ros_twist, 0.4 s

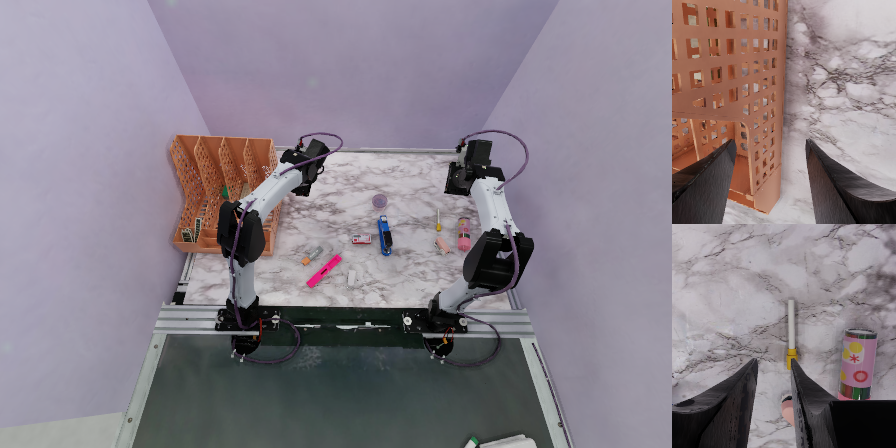R 405 -371 182, 61 -11 -79, -17 -99 1, 22. L 407 185 162, 52 37 -77, 1 -91 -43, 48. Camera -180 34 939, 50 -1 -86, 1 -100 2

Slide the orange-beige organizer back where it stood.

right_twist: {linear: {x: 0.000, y: 0.000, z: 0.000}, angular: {x: 0.00, y: 0.00, z: 0.00}}
right_gripper: {position: 0.022}
left_twist: {linear: {x: -0.004, y: -0.003, z: 0.014}, angular: {x: -0.04, y: 0.01, z: -0.01}}
left_gripper: {position: 0.052}
